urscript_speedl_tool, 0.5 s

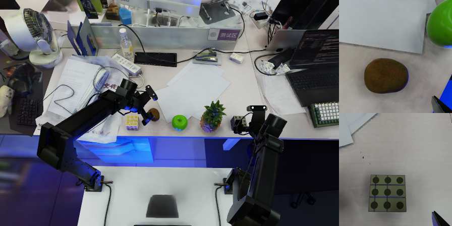R 363 786 361, 1 72 70, 100 -1 -1, 87. L -88 803 433, 49 83 27, 50 -2 -86, 87. Camera 911, 2 89 46, 100 -2 0

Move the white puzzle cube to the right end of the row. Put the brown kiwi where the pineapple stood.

speedl(in_tool([0.004, 0.002, -0.002, -0.01, 0.01, 0.00]), a=5) # right
rq_move(1) # right
speedl(in_tool([0.002, -0.001, 0.001, 0.00, 0.00, -0.01]), a=5) # left
rq_move(0) # left
